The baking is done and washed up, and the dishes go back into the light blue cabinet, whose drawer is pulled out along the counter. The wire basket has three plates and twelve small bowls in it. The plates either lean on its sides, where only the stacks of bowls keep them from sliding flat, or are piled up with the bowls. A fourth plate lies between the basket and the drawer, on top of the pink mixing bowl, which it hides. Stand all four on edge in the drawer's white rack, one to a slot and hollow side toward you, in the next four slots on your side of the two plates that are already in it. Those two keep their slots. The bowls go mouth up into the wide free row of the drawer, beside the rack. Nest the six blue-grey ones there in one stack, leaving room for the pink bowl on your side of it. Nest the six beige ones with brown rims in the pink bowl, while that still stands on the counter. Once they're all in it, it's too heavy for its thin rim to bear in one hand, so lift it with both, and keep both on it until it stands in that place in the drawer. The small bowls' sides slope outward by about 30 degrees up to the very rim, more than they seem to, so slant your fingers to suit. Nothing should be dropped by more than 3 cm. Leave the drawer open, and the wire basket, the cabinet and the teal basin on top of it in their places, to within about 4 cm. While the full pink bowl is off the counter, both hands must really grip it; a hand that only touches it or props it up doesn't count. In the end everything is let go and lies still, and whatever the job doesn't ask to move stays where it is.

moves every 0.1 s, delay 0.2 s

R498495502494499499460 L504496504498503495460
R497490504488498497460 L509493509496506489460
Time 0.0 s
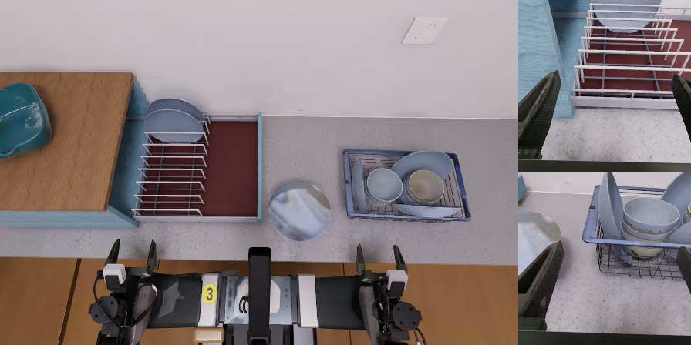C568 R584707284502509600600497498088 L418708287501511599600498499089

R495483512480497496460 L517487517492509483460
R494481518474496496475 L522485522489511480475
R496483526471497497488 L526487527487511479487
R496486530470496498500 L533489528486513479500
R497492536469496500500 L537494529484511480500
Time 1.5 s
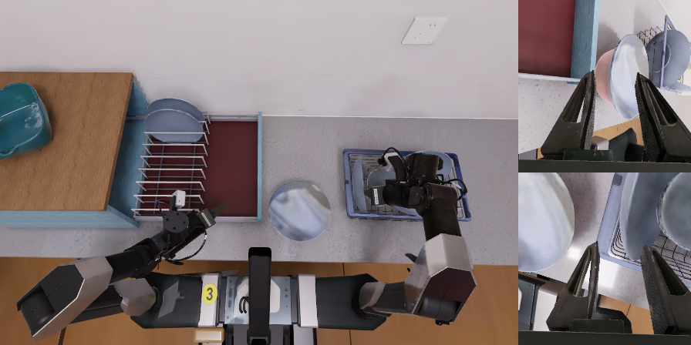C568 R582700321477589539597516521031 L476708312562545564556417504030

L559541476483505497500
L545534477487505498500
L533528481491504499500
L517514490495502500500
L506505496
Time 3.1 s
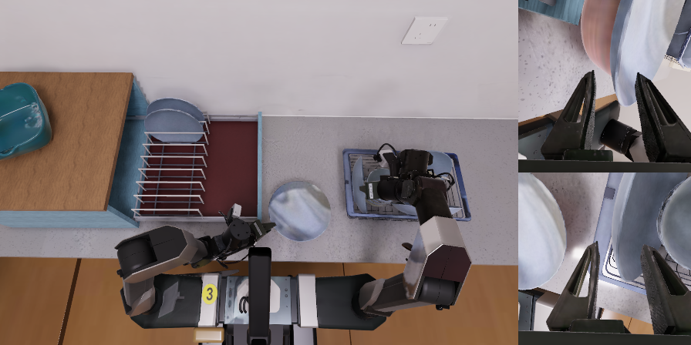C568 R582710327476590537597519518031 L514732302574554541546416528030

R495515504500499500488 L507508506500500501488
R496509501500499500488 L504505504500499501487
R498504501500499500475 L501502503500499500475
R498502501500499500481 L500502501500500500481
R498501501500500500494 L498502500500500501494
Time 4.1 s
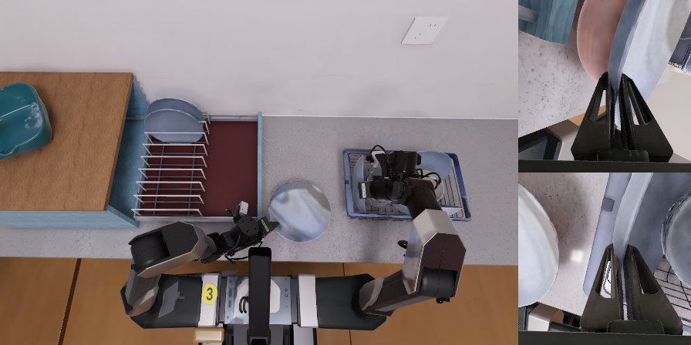C568 R580716330477590538597518518003 L518734305573556540547417529003

R502495498499499507498 L506469503503500495498
R504490497499500513498 L507475504503500494498
R506487498500501517498 L506483504503500495498
R508486499500501517498 L505487503502500496498
R509483498499502517498 L505486503503500495498
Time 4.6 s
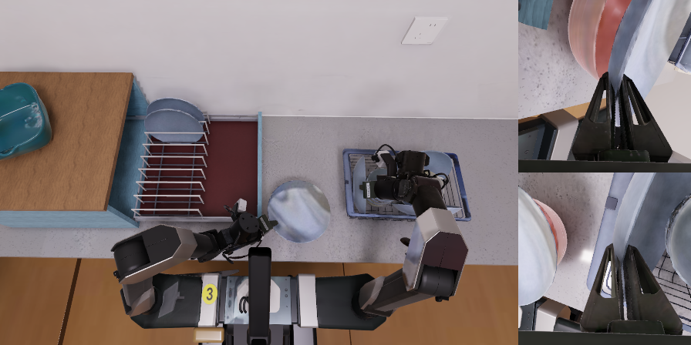C568 R581714329467587537594528519003 L516728304571558540550419530002

R510480498499502517498 L505486504503500495498
R507486498500502510498 L504488503502500496498
R503493499499502504498 L502493502
R500495499 L501496501
R499496498
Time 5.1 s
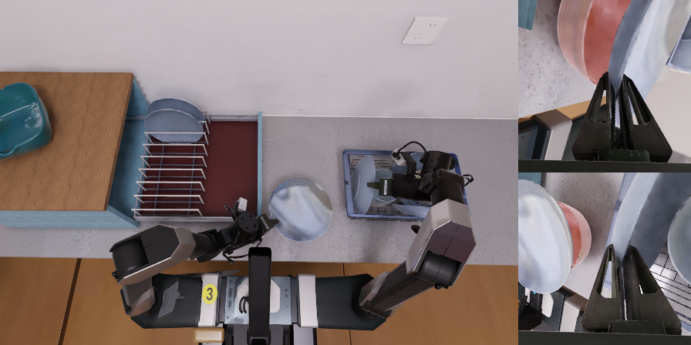C568 R585709329449578537586548518002 L517726305573555541548417528002

R499496498
R499496498
R499496498
R498496498
R499497499
R499498499
hold
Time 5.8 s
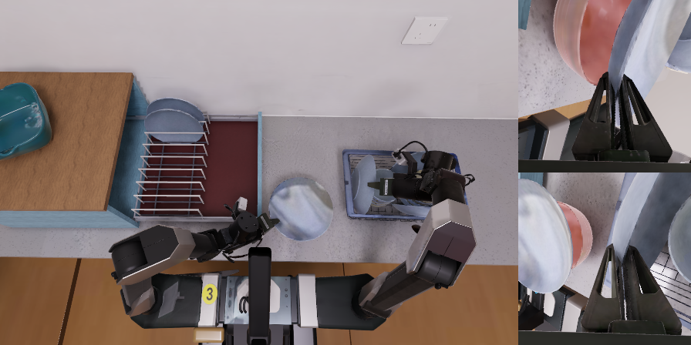C568 R585708329449577537586549518002 L518725305573555541547416528002

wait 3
R506490499501499505499 L499493510505501504498
R512481499501499509499 L497487521510503508498
R513476501500501510498 L493476536516504512498
R512475505500501507498 L489469547520505515498
R505474506500501502498 L485467550521505517498
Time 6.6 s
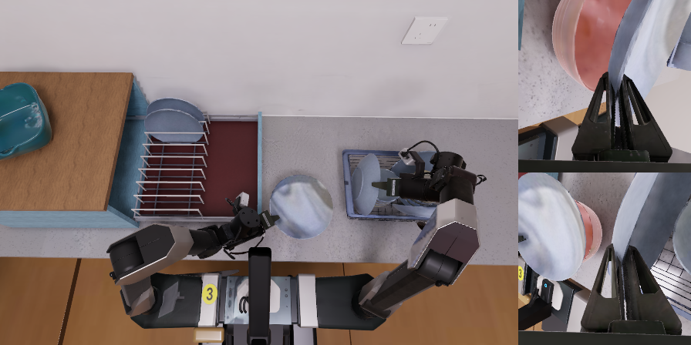C568 R586702327442573536581555520002 L517723309570557542556419516002

R498474507501501498498 L483467550520505518498
R489472507503499492498 L479469547518506520498
R485471507504499486498 L477470546517506520498
R477464505507499482499 L473471545516506521498
R472460504509498481498 L470474544515506521498
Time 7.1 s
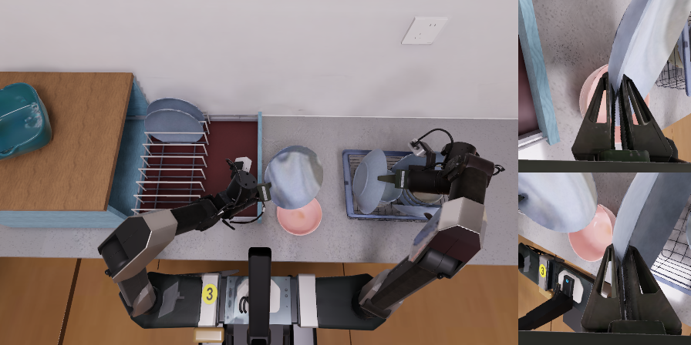C568 R585690327443575534582556514002 L510708332558560555579443479003

R461463510504504494498 L467476541514507522498
R454469518499512508499 L465477539513507523498
R453479522496514513499 L462478536512507524498
R455484524495514514499 L460479534511507524498
R454486526495514514499 L457482531509507524498
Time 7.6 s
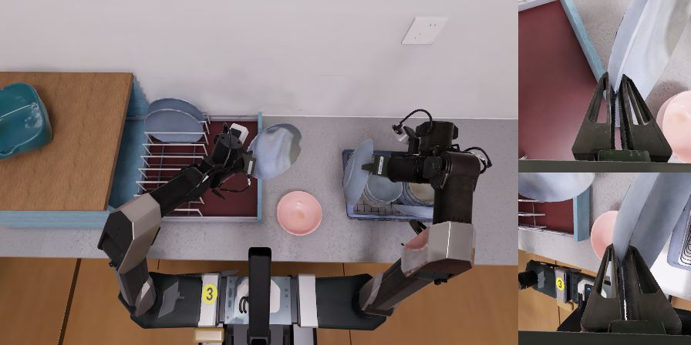C568 R568675329453580537585552497002 L495694351543564564588488453002

R454487526496514514499 L455483528508507524498
R453490525496515515499 L452485524507508525498
R452491524496515515499 L451486521506508526498
R452494522496515515499 L449489517505508526498
R451496523496516516499 L449491515503508526498
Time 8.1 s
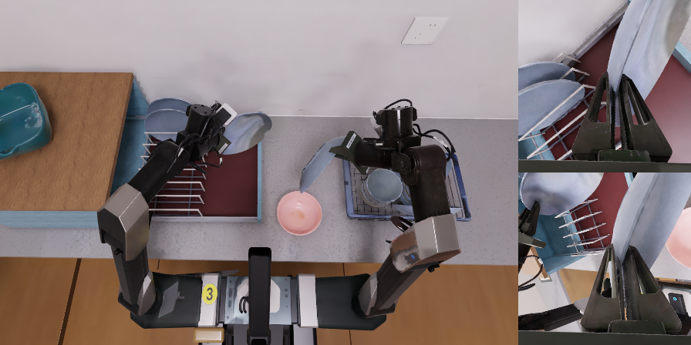C568 R546670337444572541561569462002 L475684365526567570572535440002

R451499523496516516499 L448493510501508526498
R450500522496516517499 L447494507501509526498
R450503522496517517498 L447497501499509526498
R450504521496517517499 L446498497498509526498
R458503518498513514499 L456498495498507521498
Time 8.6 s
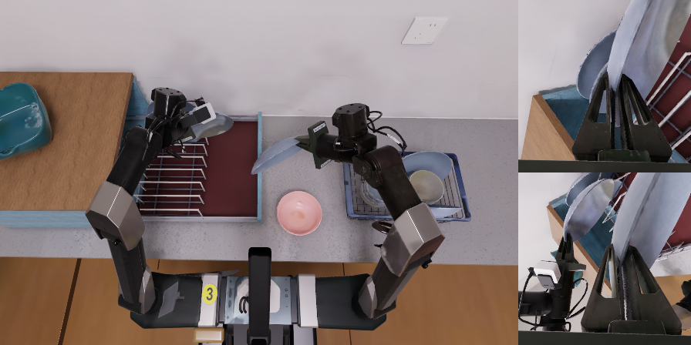C568 R525671346439563549522573435002 L451679371508569572533566433002

R467501515500509510499 L466499495498504515498
R482496512503505506499 L482503496498501508498
R491491510506502503499 L493506497498499502498
R497488509506502503499 L497506498
R498487509506502503499 L498504499
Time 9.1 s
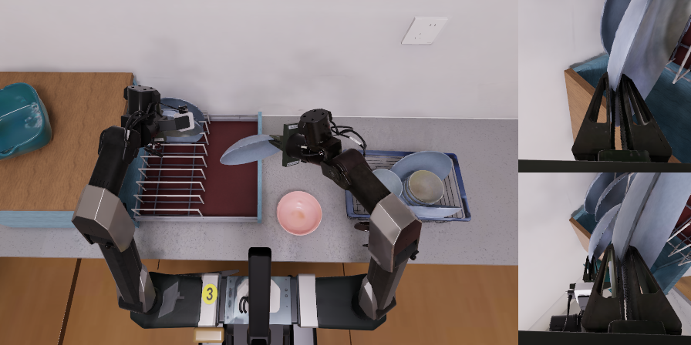C568 R511677350439559553500567426002 L435678370496570572507572430002

R498486509506502503499 L498503499
R498486509507501503499 L498503499
R498489507505501502499 L498503499
R500494504 L498503500
R500497502 L499502500
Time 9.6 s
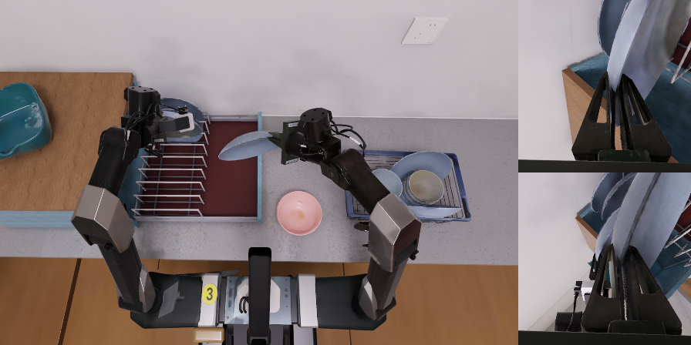C568 R510674352438555556498570428002 L435678369496570571507571430002

L500502500
L500502500
hold
hold
hold
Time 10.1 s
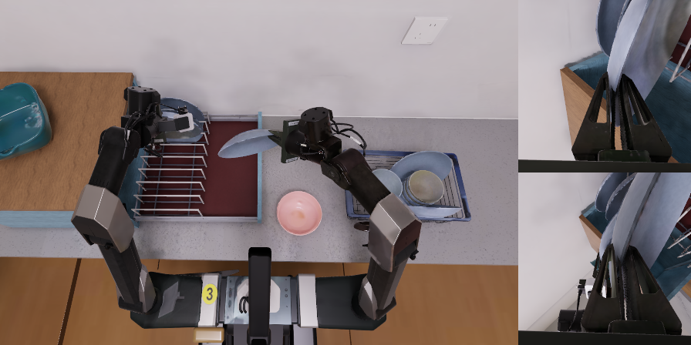C568 R510673352438555557497571429002 L435679369496571571507571430002

L498508503497500501498
L496515505495500501498
L492526509492499501498
L491532511490499501498
L492534510492500501498
L495532508495500501498
L498522503
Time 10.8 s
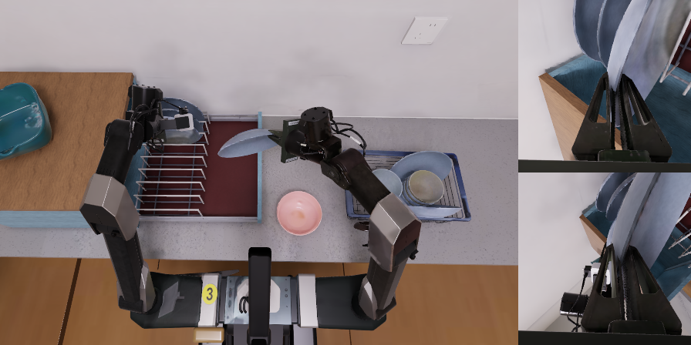C568 R510673352438554557497571429002 L432689373493578562507563422002

L500518501
L499515501499500499498
L499513500
L499509500
L499507499
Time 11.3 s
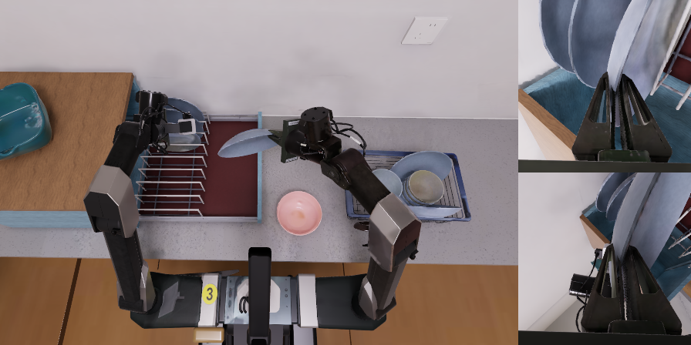C568 R510673352438554557497571429002 L431700375493580559507560420002

L500505499
L500505499
L500505499
L500506499
L500506499
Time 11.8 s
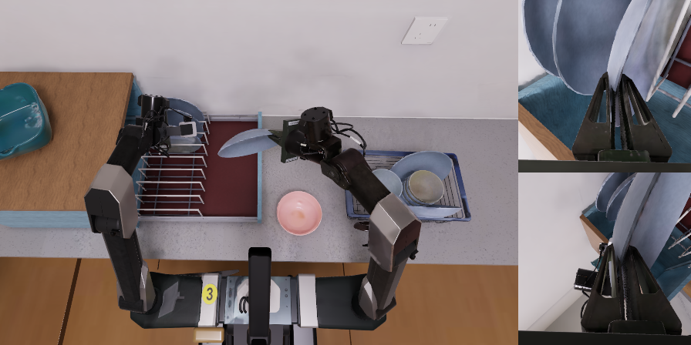C568 R510673352438554557497571429002 L431704375493580559507559420002

L500506499
L500505499
L500506499498501500518
L500506499498501500518
L499506498498500500513
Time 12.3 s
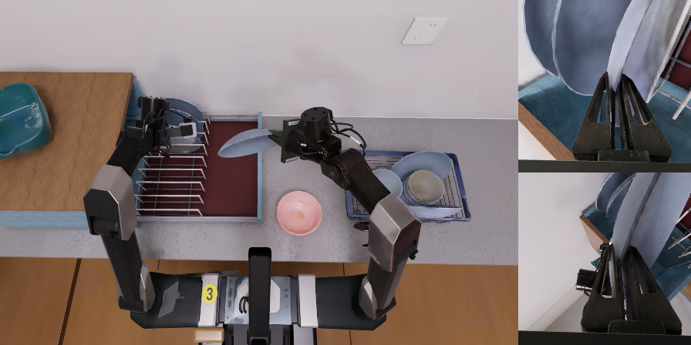C568 R510673352438554557497571429002 L431704375493579561507561421004

L500507498
L500506498
L500504499
L500503499
L500503499
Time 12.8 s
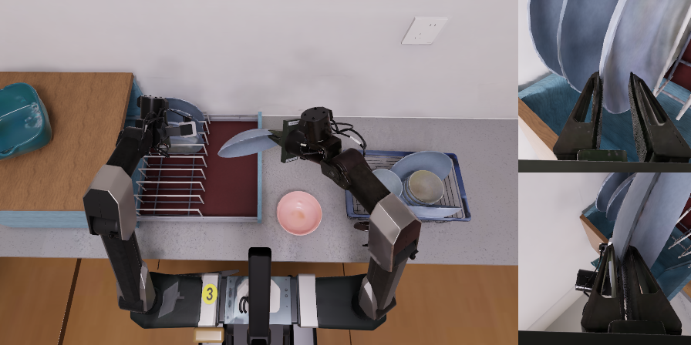C568 R510673352438554557497571429002 L431704376493579561507562422019

L500503499
L500503499
L500502499
L500502499
L500502499
L500502499
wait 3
L501491493
L502481486
L515465476503500497510
L528451471507500493510
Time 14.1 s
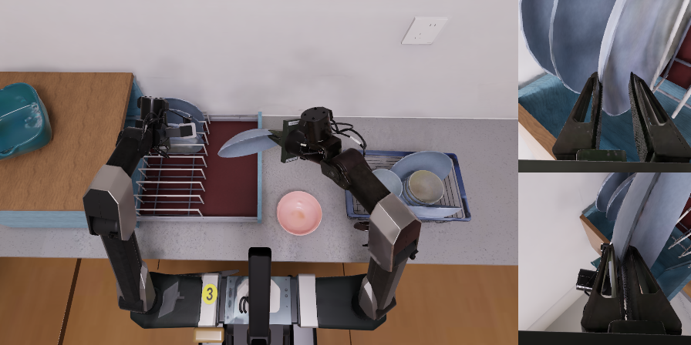C568 R510673352438554557497571429002 L430705374493581559507559420020

L545449468511501489505
L554455469512500486500
L560461468512500485500
L560462469512500484500
L561461468512501484500
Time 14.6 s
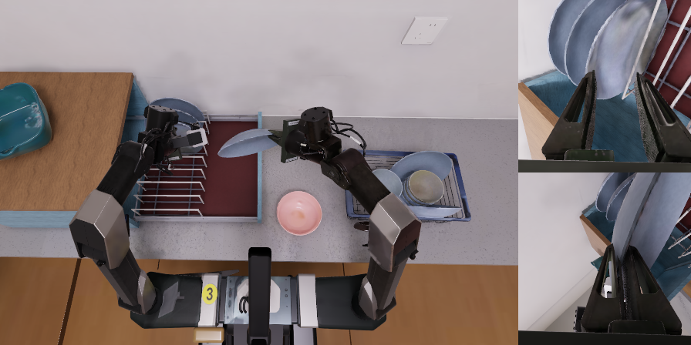C568 R510673352438554557497571429002 L447688358504576565520563425029

L560460468513501484500
L561461467513501483500
L560462466512501483500
L549467472509502487500
L539473479508502489500
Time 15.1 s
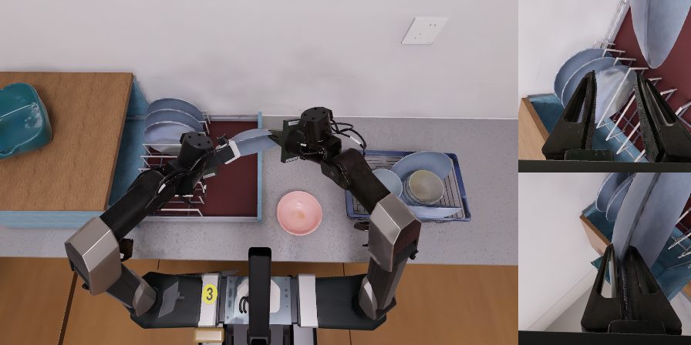C568 R510673352438554557497571429002 L474674343520561577541566437029

L521481490506501493500
L510490495503502496500
L502492499
L500491500
L500491500
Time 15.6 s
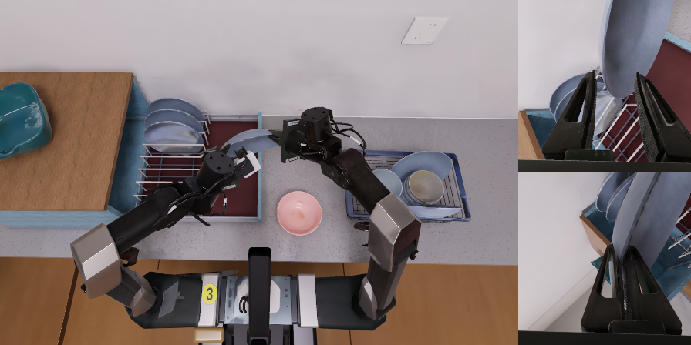C568 R510673352438554557497571429002 L486667335527553580546566440029

L500492500
L500494500
L500495499
L500497500
hold
hold
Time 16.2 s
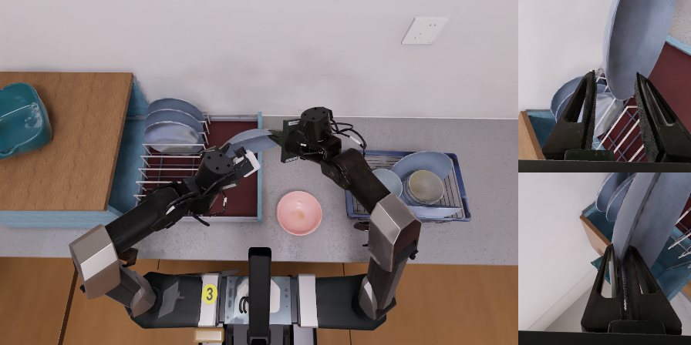C568 R510673352438554557497571429002 L486666335528552581548566441029

L499502506499499500500
L497506513497499499500
L496510517496498499500
L495513519496497499500
L499513518
L501513519
L503513517
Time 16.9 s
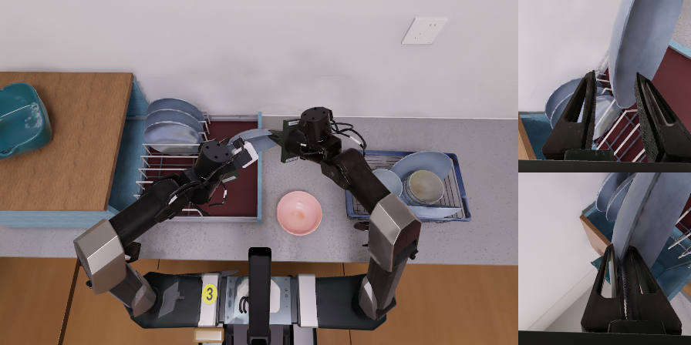C568 R510673352438554557497571429002 L486668341529554579550562440029

L503513515
L502510511500500501488
L501508507500500501488
L499505503499500501475
L499504501499500501481
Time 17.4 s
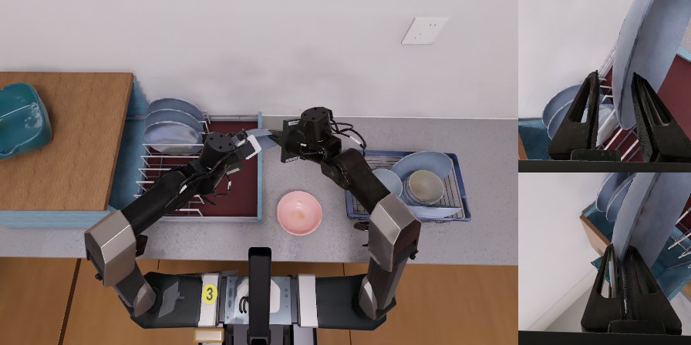C568 R510673352438554557497571429002 L488671347529553580551562440021

L498503501499499501494
L498502501
L498502501
L498502501
L498502501
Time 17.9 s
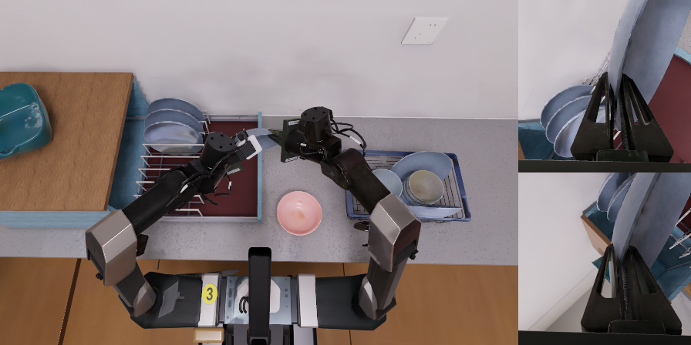C568 R510673352438554557497571430002 L488672347529554579550562439004

L498502501
L498502501
L498501501
L498501501
L498501501
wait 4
R500500500500500500528
R500500500500500500528
R501502500499501500519 L502498500
R501507501 L507490498503502496497
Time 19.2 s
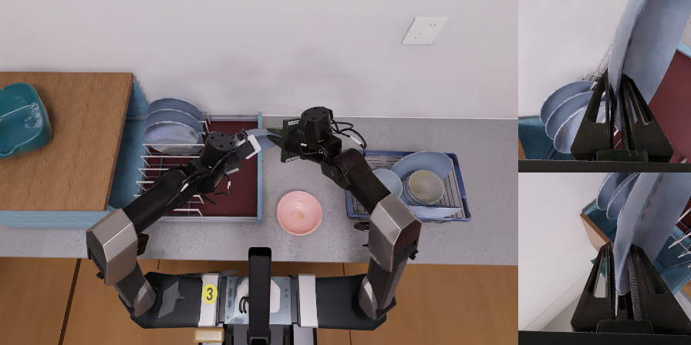C568 R510672352437553557498572431019 L486675348526557578549562439004

R500510501497501499500 L506486498504502496497
R500508501 L503489497502501497497
R500506501 L501495499
R507498494 L501498500
R515491487
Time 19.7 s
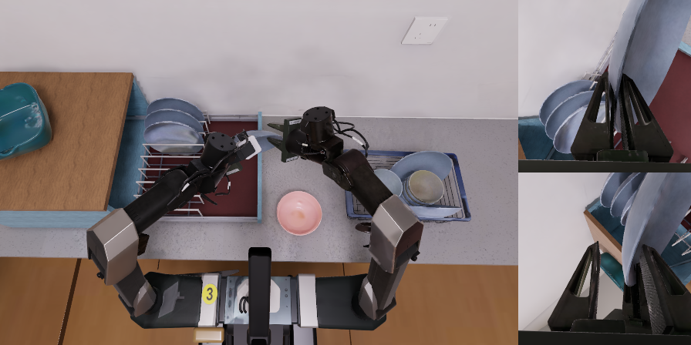C568 R510671352437552558496572431029 L487674347527556578549562439004

R534488479497501495500 L489500503500501504497
R550484474496503491500 L477501506499502507497
R561495477493505485500 L458502511497501512497
R565506481491506481500 L445502514496501515497
R567515484489507478500 L440501515495501515497
